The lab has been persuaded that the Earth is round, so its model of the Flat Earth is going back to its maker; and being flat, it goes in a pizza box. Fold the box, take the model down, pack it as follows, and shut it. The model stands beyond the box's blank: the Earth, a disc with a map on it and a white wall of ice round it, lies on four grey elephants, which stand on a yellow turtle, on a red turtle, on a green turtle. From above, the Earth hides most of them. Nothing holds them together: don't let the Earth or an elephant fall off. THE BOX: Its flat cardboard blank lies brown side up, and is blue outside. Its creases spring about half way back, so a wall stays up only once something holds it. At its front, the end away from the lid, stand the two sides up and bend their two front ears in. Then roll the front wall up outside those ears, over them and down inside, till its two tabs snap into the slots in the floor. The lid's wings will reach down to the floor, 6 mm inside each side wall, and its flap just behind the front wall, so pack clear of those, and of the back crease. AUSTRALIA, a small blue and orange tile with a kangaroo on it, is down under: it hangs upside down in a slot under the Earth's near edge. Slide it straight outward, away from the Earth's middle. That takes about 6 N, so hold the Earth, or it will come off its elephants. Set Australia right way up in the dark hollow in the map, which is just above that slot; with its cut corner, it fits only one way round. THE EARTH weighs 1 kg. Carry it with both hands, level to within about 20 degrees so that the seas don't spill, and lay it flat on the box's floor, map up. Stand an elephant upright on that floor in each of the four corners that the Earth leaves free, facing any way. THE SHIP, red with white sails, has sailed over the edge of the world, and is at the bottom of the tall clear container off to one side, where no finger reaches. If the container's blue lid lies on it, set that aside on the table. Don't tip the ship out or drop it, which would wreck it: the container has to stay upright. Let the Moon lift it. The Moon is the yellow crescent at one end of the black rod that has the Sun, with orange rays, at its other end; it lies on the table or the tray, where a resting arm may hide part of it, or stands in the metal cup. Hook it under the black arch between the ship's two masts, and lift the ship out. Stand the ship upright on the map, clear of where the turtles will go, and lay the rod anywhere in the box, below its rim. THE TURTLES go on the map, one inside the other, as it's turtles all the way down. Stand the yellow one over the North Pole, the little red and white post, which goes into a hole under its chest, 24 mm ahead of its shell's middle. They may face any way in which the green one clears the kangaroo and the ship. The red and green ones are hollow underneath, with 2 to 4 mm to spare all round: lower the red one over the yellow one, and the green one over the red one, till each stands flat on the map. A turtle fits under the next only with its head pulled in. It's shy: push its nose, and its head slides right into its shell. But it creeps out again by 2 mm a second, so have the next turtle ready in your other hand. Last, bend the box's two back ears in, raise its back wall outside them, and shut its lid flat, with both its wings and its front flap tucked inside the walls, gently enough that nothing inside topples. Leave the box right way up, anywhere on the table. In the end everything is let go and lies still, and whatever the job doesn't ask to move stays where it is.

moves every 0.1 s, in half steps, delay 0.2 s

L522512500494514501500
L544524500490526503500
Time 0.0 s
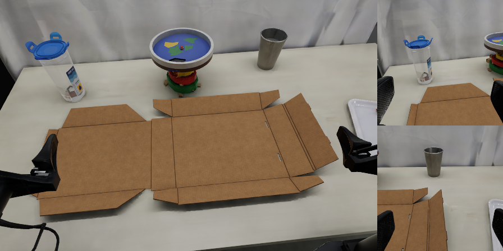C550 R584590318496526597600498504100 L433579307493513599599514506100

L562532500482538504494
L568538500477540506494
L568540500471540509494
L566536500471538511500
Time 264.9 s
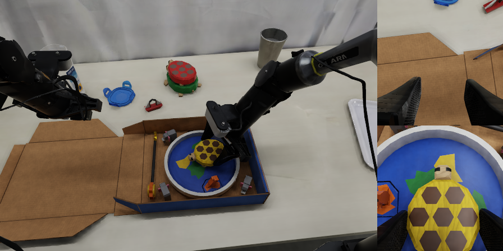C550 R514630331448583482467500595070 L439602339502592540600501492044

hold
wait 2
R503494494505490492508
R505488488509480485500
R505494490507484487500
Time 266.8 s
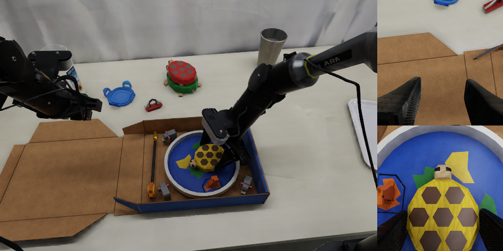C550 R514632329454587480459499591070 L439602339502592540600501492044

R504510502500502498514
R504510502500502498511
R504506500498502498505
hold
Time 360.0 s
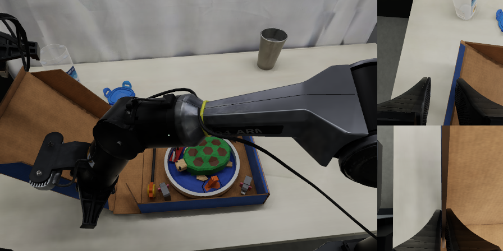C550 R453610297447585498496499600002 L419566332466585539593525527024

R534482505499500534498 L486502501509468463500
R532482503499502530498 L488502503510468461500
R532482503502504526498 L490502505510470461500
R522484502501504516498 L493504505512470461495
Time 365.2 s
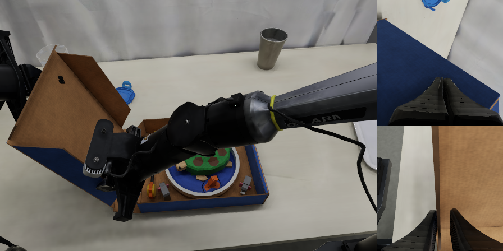C550 R461604299425567498497499600016 L438579341547556568479432570000

R502506498
R502506498
R500506496
R500504498
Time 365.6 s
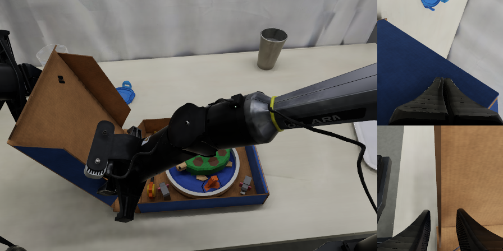C550 R461605298426567498497499600026 L438578341547556568479432570000

hold
R520484500
R538466499
R560454505498504500500 L526492500502506504500
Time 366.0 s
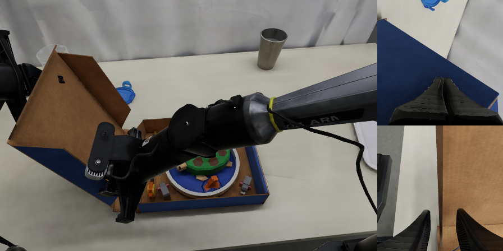C550 R462606298426568498497500600026 L438578341547556568479432570000

R569446510496508500500 L552486503505514509500
R577460515492512497500 L572480504507518513500
R581476519488516497500 L578478505509520515500
R584486522486520497507 L578478505509520517500
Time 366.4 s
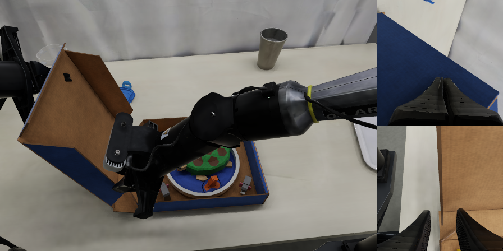C550 R471600299427568498498502600026 L444577341549556567483431570000

R584488522484522497507 L578478507511522517500
R584488522484524497507 L578484507509520517500
R584486522484526497500 L580490507509520517500
R584488522486526499505 L580498507509518515500
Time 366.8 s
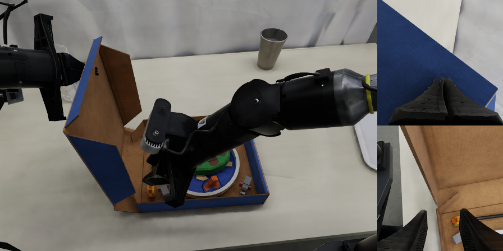C550 R486598302429571500511512599034 L460573341554557562499426567000

R584490522486528499500 L578506509509518513500
R584490524486530499505 L577512511509518513500
R584492524484532499500 L579518513507518513500
R586492524484534501506 L579522513505516510500
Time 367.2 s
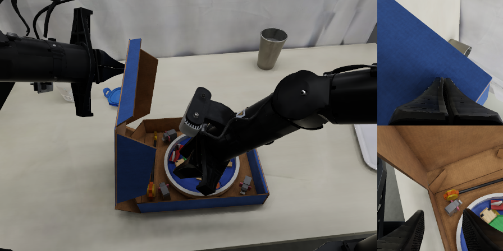C550 R499597305431572504525519595039 L472573341557557559510424564000

R586494524484534501500 L577524515503514510500
R584494526484538501506 L571530514501510506500
R584496526484540501500 L567534514498508504500
R582498527484542501507 L563540514496504502500
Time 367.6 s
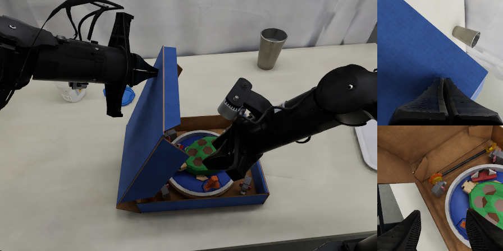C550 R513597309432573510542528586046 L486576342560558555519423561000

R582500527482544500505 L563542514494504497500
R576500527480544500507 L563544512494502497500
R574502527480544500505 L563544512494502497500
R566506526478542498507 L547532510496502498500
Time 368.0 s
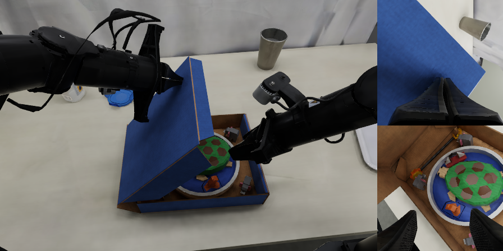C550 R526597314436574518561536570054 L497582343562560551520425563000

R562508526476542498505 L531524511
R556508525472540498508 L495500508
R550508527470540497506 L467482507503498506500
R544508530468538497508 L443466505507498507500
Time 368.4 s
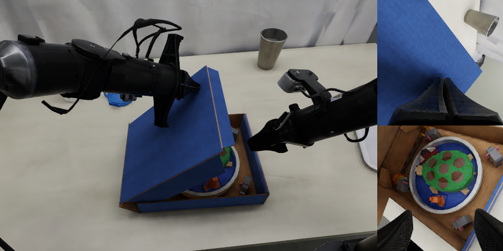C550 R537599318441578522576544547063 L505586344564559549519426565000

R539512532466536497506 L430454502509498509500
R535512531466532495508 L428450498511500509500
R532514529466530495506 L426454491507500509500
R520508520478520496500 L437480488513508517500
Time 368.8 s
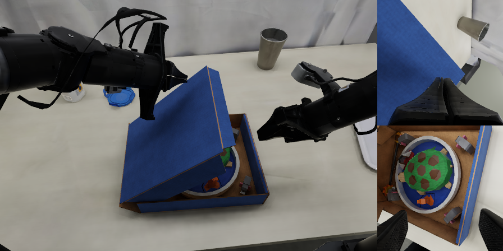C550 R544601322447582519584549521073 L497580345562559552519424562000

R513504513488512497500 L447504487516514526500
R505498509 L459528486519522534500
R503496508 L465544485523526538500
R503496506 L467548485523530540500
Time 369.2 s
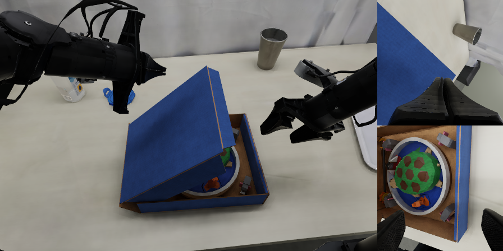C550 R547602324450585514587550506077 L487576343559560554529422555000

R503498506 L467550485525532540500
R503498506 L465546487523530538500
R502498504 L467546487523530538500
L467544487523530538500
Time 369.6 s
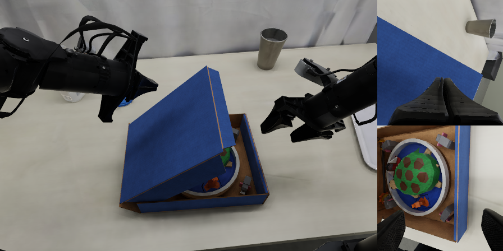C550 R547602325450586514587549506077 L483583340556565552550424541000

L467544489523532538500
L465544491521530536500
L467544491519530536500
L467546489519530536500
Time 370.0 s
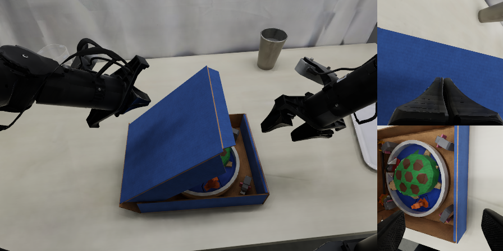C550 R547602325451586514587549505077 L478591337552569550572433518000

L465550489517532538500
L463554489515532537500
L465556489515534537500
L463558487513536537500
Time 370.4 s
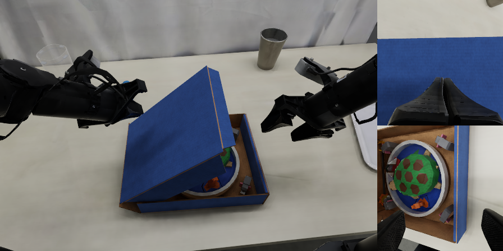C550 R547602325451586514587549505077 L474597335548573549584446498000

L463558487513536537500
L463556487511536535500
L465556485511536535500
L465556485509538535500
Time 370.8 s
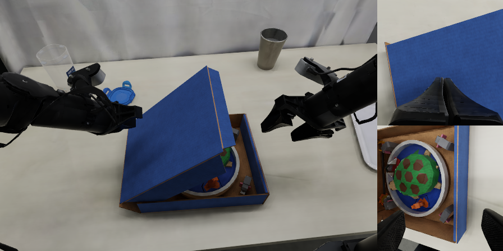C550 R547602325451586514587549505077 L470603333544577546590462479000

L465556485507538535500
L463558483505540533500
L464558481505542533500
L464558481505542533500
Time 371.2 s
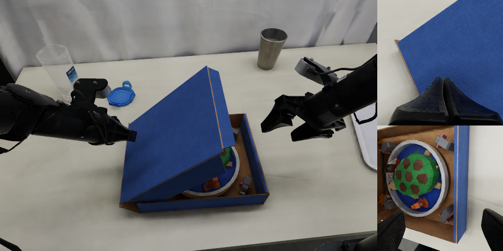C550 R547602325451586514587549505077 L465611331539582542588479458000

L466556481503542530500
L466558481500540526500
L470556481498536524500
L474552482496532520500
